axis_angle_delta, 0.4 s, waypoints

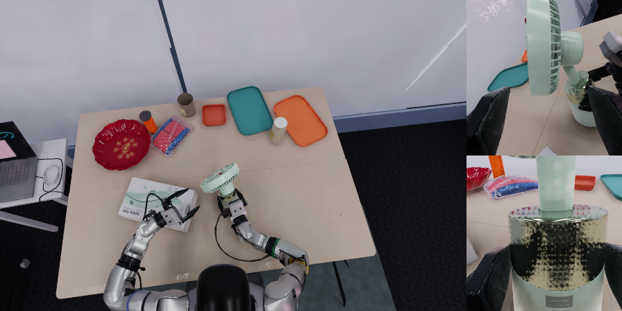R 362 -6 68, 92 39 -9, 39 -92 0, 68. L 312 109 202, 56 -82 -9, -76 -47 -46, 64. Camera 73 -32 1076, 41 0 -91, -4 -100 -1

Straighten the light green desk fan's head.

right position: -0.1 0.6 -0.6; rotation: 0.69 -0.65 0.33 1.9; gripper: 2.6
left position: 0.0 0.0 0.0; gripper: 6.5
